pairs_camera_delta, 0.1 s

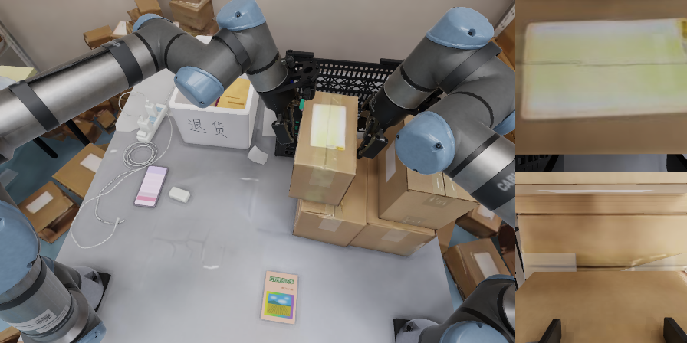R 237 -70 687, -22 46 86, -20 84 -50, 87. L 99 -98 706, 42 54 73, -20 84 -51, 88. Camera 902, 0 -52 -86

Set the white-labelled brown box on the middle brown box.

R: position x=+10 y=+3 z=+0 rotation rx=+0.0 ry=-0.3 rz=+0.6 grip=+1 | L: position x=+20 y=+3 z=-2 rotation rx=+0.0 ry=+0.4 rz=+0.0
